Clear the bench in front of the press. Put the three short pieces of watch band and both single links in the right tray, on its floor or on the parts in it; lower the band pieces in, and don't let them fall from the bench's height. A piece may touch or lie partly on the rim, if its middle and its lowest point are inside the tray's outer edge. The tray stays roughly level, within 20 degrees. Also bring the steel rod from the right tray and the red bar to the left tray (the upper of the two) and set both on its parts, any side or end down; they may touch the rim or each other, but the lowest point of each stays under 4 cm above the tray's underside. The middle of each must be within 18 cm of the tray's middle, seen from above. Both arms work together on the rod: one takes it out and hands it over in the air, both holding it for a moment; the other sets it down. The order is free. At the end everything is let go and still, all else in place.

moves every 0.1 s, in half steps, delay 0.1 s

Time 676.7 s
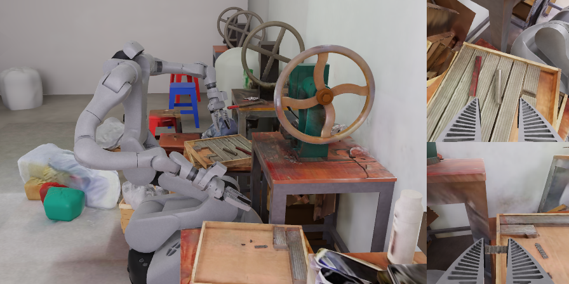C520 R532705613587549492492498400042e378647608 L514690816527591468422501438072e410589831

R483540450500508500500
R480546442500508500500
R486534459
R489542469500506500500
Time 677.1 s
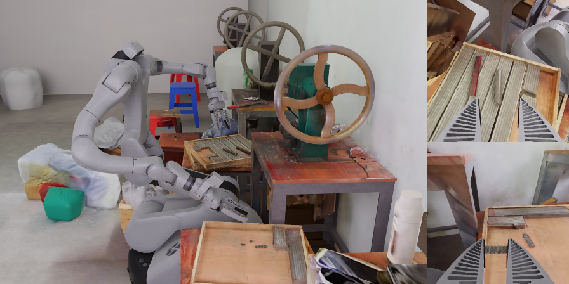C520 R529712604587549489488498401042e375647609 L514690816527591468422501438072e410589831

R491556471
R493564473502504500500
R500538478
R503518490500502498516
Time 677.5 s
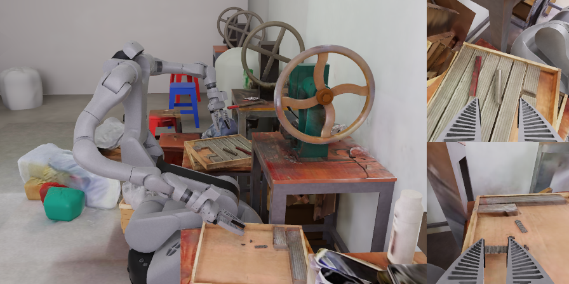C520 R526724599586550486485498401042e376648612 L514690816527591468422501438072e410589831

R506512497500502498516
R506506501500500498509
R506498501
R506494499
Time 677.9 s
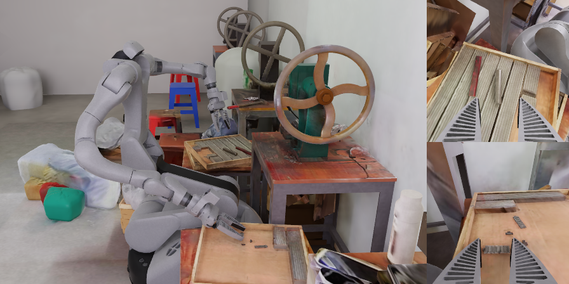C520 R526726598586549486485498401057e376649613 L514690816527591468422501438072e410589831

R504494500
R504482502
R504472500
R498454498
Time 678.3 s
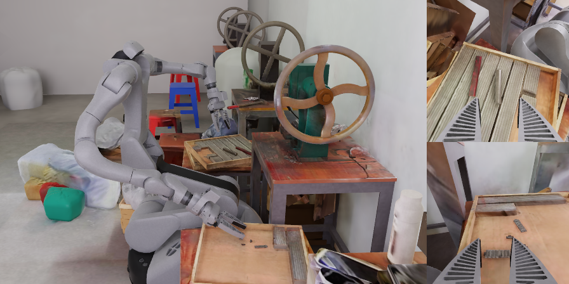C520 R527724598587548486485498401057e376649612 L514690816527591468422501438072e410589831

R496438500
R494462505
R492494505
R494504501
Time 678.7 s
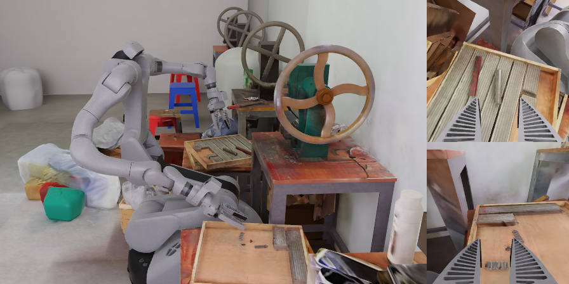C520 R528715598587548486485498401057e374646609 L514690816527591468422501438072e410589831

hold
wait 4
R513466527500488500500
R526432554502476498500
R531418567500470496500
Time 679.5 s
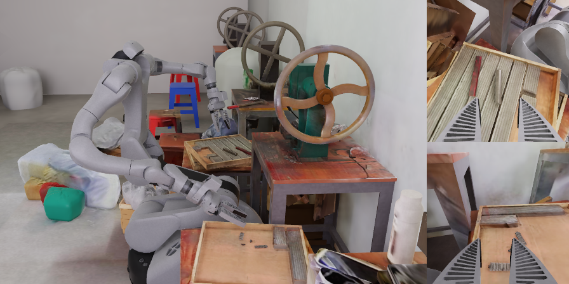C520 R529710601587548491490499401057e375645607 L514690816527591468422501438072e410589831

R529422567500470498500
R529420569500468498500
R531418569500468498500
R533416567500470496500
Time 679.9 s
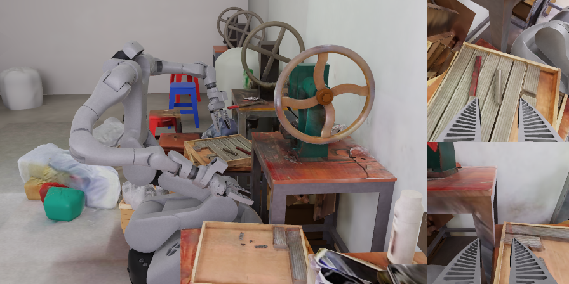C520 R535694614588547510512499401057e379639598 L514690816527591468422501438072e410589831

R535412565500470496500
R541418568500468496500
R547422569499468494500
R550440559499474494500
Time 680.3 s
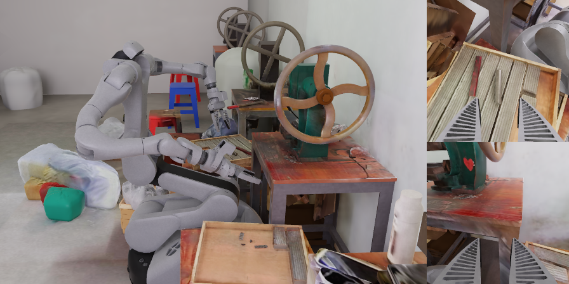C520 R541678629584545530534500406057e389635590 L514690816527591468422501438072e410589831

R552452551499478494500
R551454547500478496500
R557460544499480494506
R561466542499480494506
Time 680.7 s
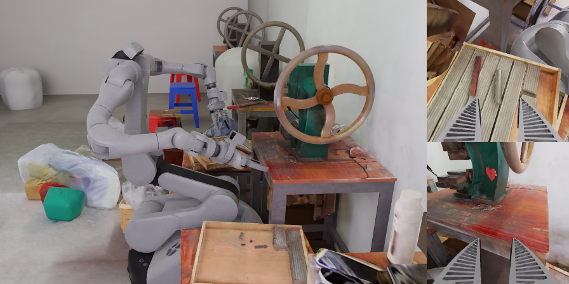C520 R549672641578544545549500413058e402633587 L514690816527591468422501438072e410589831

R560464538499482492500
R548464521499490492500
R538474520499492494500
R533488523500490498500
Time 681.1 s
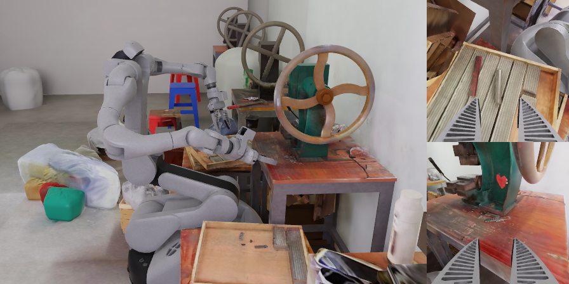C520 R558669649574542553559499419062e414635588 L514690816527591468422501438072e410589831

R532486521500492498500
R530484515500494496500
R522488514500494496500
R519490512
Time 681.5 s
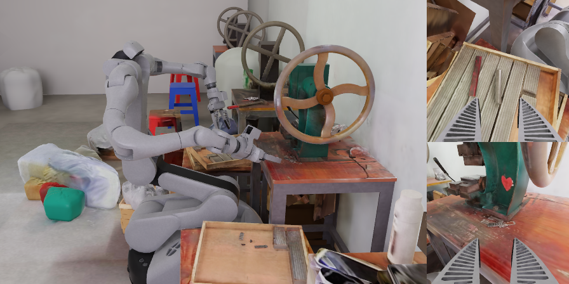C520 R562668653571542557563499423062e421636590 L514690816527591468422501438072e410589831

R517490510502496498500
R513492509
R515492507500496498500
R513494509
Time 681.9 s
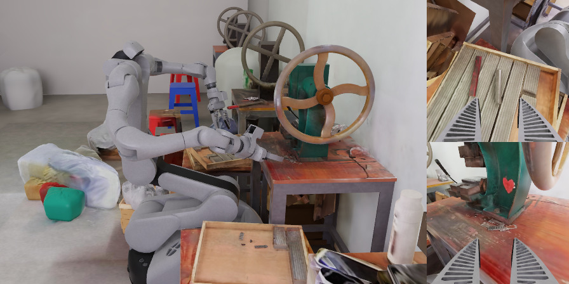C520 R564668654569541559565499424062e424636591 L514690816527591468422501438072e410589831

R513492509
R509494507500498498500
R506496501
R504496500
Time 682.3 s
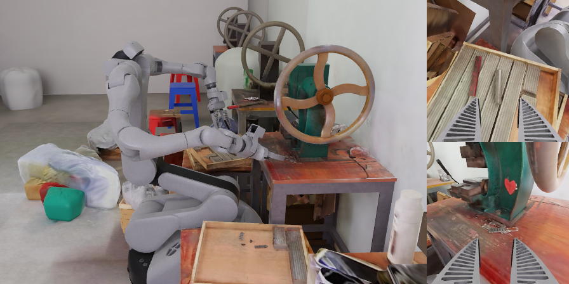C520 R566667656569541560566499425062e426637592 L514690816527591468422501438072e410589831

R504496502
R504496502
R502496502
hold
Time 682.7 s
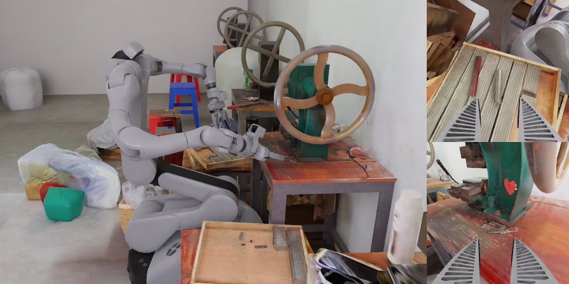C520 R566667656569541560566499425062e427637592 L514690816527591468422501438072e410589831

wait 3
R522504522
R545508542
R537498528
R541496528
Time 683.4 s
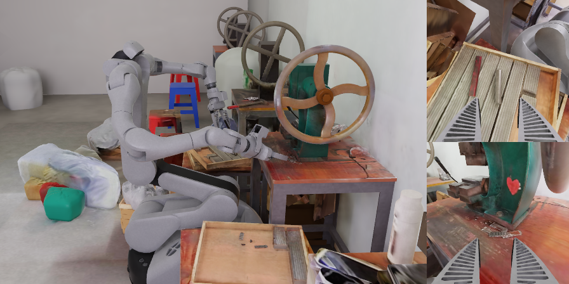C520 R571669661568541561567498426062e432639596 L514690816527591468422501438072e410589831

R548510537
R537500526
R533506523500500498496
R533528525
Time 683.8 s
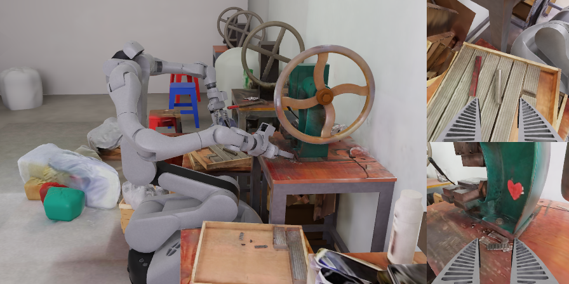C520 R578670667568541560567498426061e439640601 L514690816527591468422501438072e410589831

R524516522
R515504509
R506508503
R502510502
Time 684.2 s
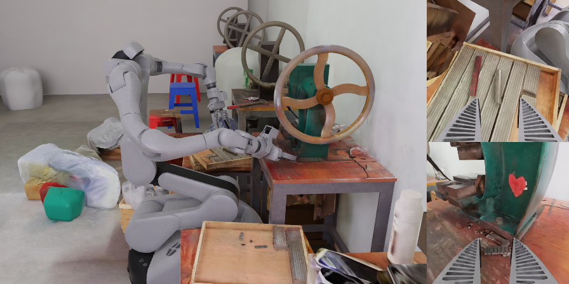C520 R582674670569541560567497426058e442641605 L514690816527591468422501438072e410589831

R502508500
R500506500500502500495
R500502500500502500495
R498504500502500502494
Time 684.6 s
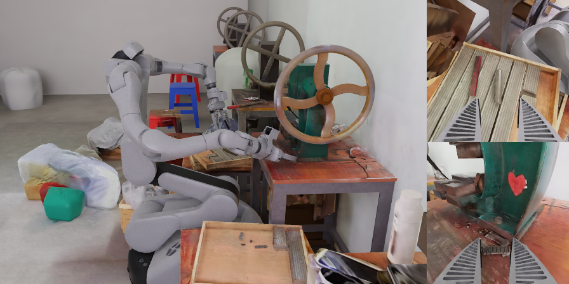C520 R582674670569540560567497425054e442642605 L514690816527591468422501438072e410589831

R498506498502500502494
R500504498500500502494
R498500500500500500494
R498500500500500500494
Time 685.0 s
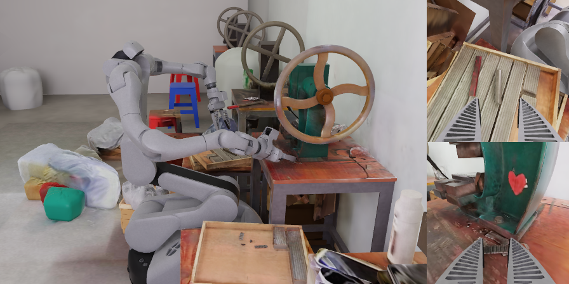C520 R582675670569540560567497426046e442642606 L514690816527591468422501438072e410589831

R500502498500500500495
R500502498500500502494
R500502498500500502495
R500502498500500500495
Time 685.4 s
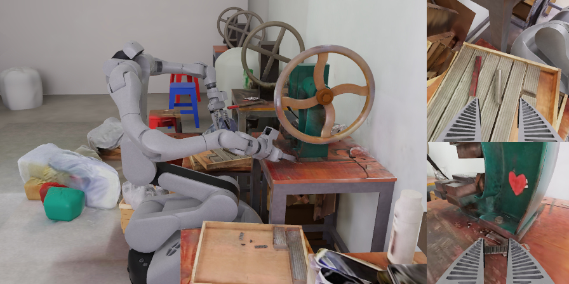C520 R582674670569540560567498426043e442642606 L514690816527591468422501438072e410589831

R500488498500500500507
R500476498
R493460495
R489448487
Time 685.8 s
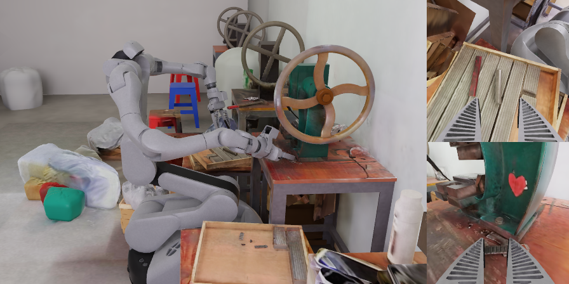C520 R582672670568541560567498426043e442641605 L514690816527591468422501438072e410589831

R491468491
R496492496
hold
hold
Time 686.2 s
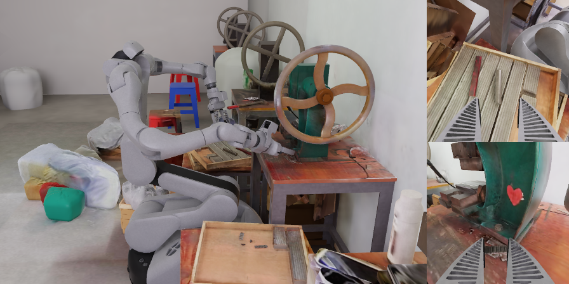C520 R580667668569541560567498426043e441640602 L514690816527591468422501438072e410589831

hold
R478500480500504500500
R459502456500506500500
R444514447498506502500
R464514467
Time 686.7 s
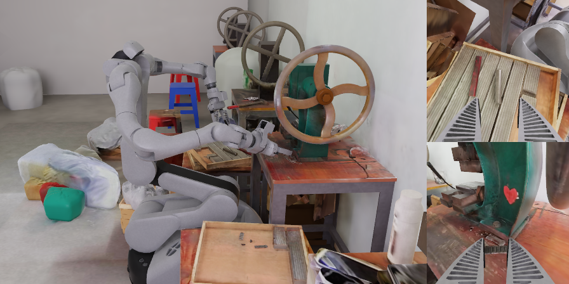C520 R576666663571540558564498424043e436639599 L514690816527591468422501438072e410589831

R463514470500504500500
R455504456500506500500
R445512449498506502500
R463514472
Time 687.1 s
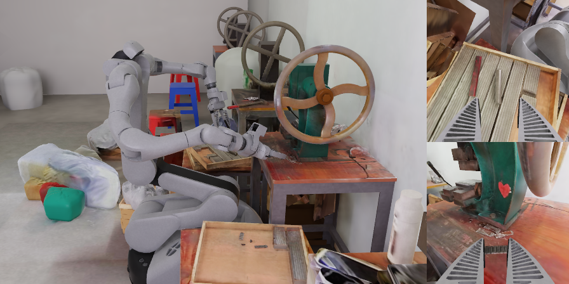C520 R568666654573540555561498421043e425638593 L514690816527591468422501438072e410589831

R463516472500504500500
R457504456502506500500
R445514449500506502500
R461518472
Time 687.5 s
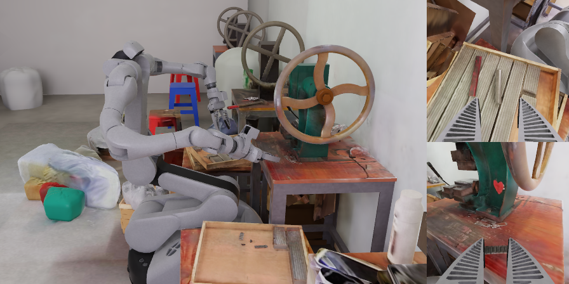C520 R560666645575540552558498418043e415635588 L514690816527591468422501438072e410589831

R461526472498504502500
R461516456500506500500
R450528449500506502500
R463526472
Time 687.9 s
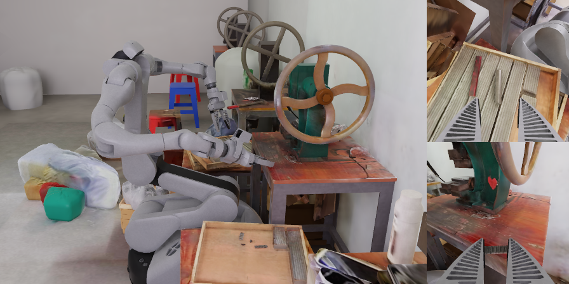C520 R553667636578540549554497416043e405631585 L514690816527591468422501438072e410589831

R469538475500504504500e465506508
R474536458500506500500e461512512
R468548447502508500500
R479534468502506502500
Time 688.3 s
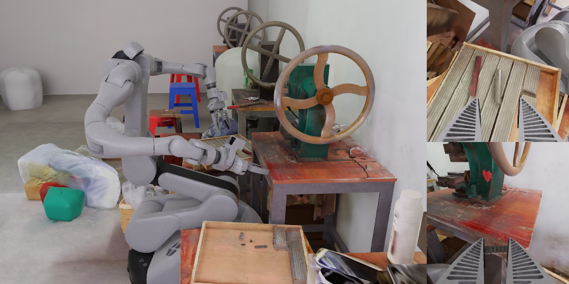C520 R548673629579540546551497414043e398631586 L514690816527591468422501438072e410589831

R487540471500506502500
R494548460500506500500
R493560452500508500500
R497534470
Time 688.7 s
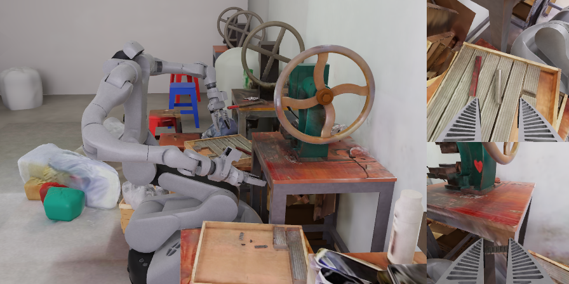C520 R545682621581541542547498412043e394633588 L514690816527591468422501438072e410589831

R499536474500504500500
R498550466500506500500
R503554455500508498500
R505528473
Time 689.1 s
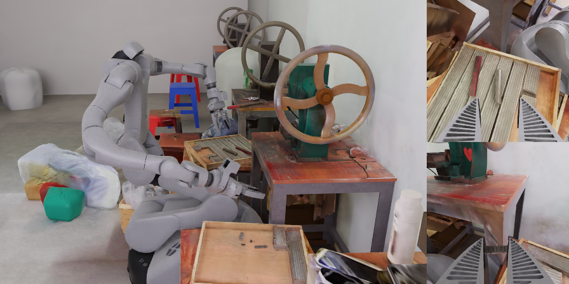C520 R544693614582542539543498410043e393636590 L514690816527591468422501438072e410589831

R507528473500504498500
R506542465500506498500
R505552455500508498500
R505528473
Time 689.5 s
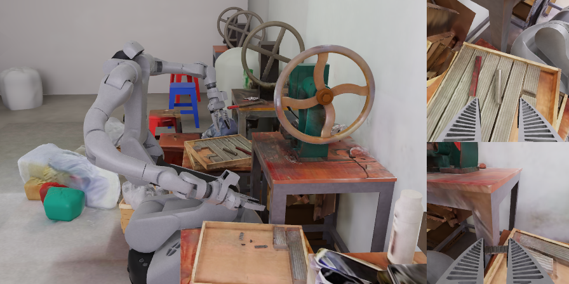C520 R544702607584542535540498408043e394640593 L514690816527591468422501438072e410589831

R507528475502504498500
R507544467500504498500
R506552457500506498500
R507526473
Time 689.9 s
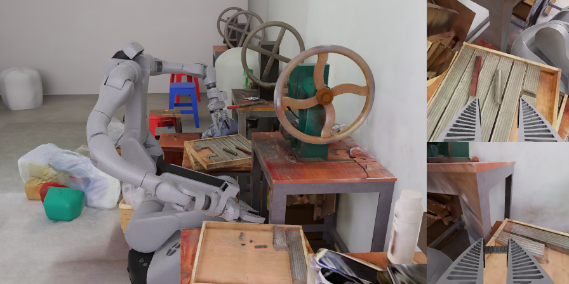C520 R544712601585542533537498407043e396644597 L514690816527591468422501438072e410589831

R508532483500504498500
R507552487
R507562485500502498500
R511530489
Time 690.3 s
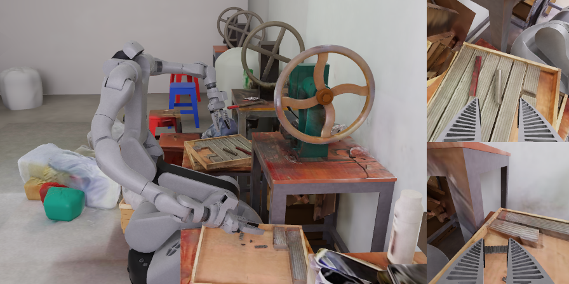C520 R543722596585542531534498406043e400648601 L514690816527591468422501438072e410589831

R512512499500502496515
R506512503500500498515
R504508504500500500509
R506496503
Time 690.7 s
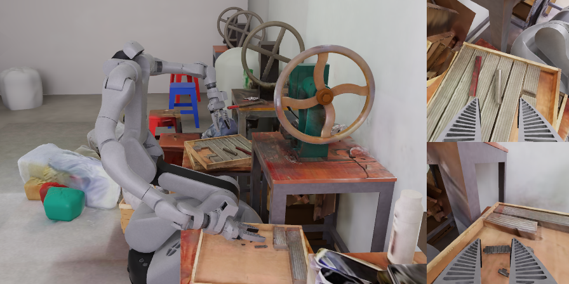C520 R544727595586541529533498406056e404651604 L514690816527591468422501438072e410589831

R504494504
R502494502
R502484500
R500476500
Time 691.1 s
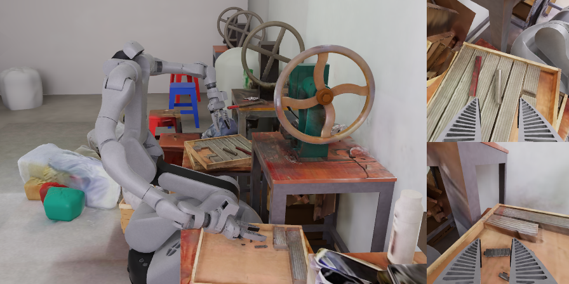C520 R545725596586541530533498406057e404650604 L514690816527591468422501438072e410589831

R498454500
R496438500
R492464505
R490496505
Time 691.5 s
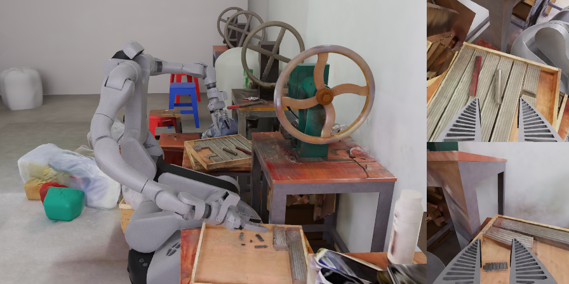C520 R545715595587540529533498406057e400647600 L514690816527591468422501438072e410589831

R496504500
hold
hold
R471462491500500500508
R442424480500500500508
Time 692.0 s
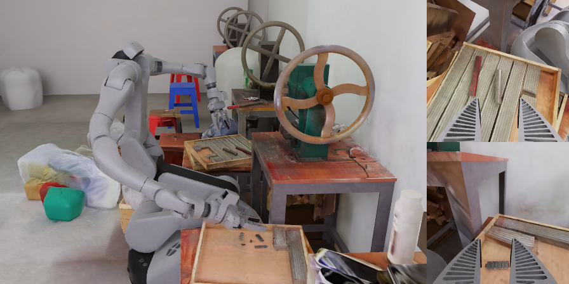C520 R544713595587540529533498406058e397645598 L514690816527591468422501438072e410589831

R418426484500496502511
R410438489498496504508
R440474500499498506505
R467516511501498506500
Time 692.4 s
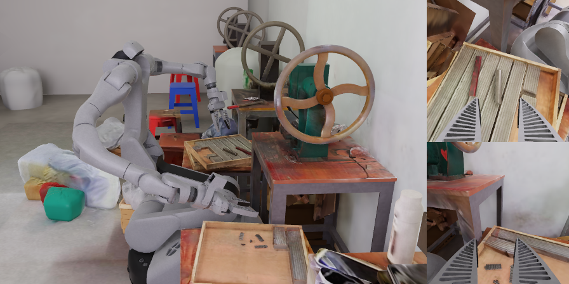C520 R533695589587539529533497406070e383633591 L514690816527591468422501438072e410589831

R490512503
hold
hold
hold
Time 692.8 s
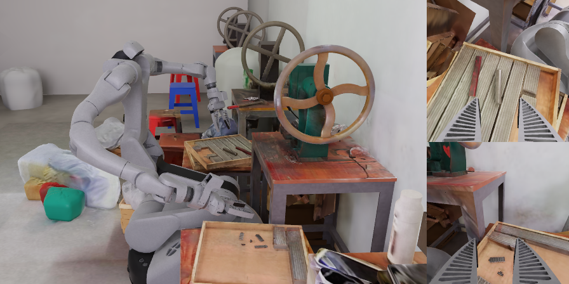C520 R530696590587541529533498406071e381631590 L514690816527591468422501438072e410589831

hold
hold
hold
hold
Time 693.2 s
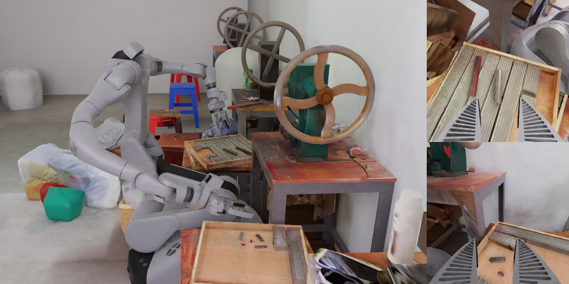C520 R530696590587540530533498406071e381632590 L514690816527591468422501438072e410589831

hold
hold
hold
hold
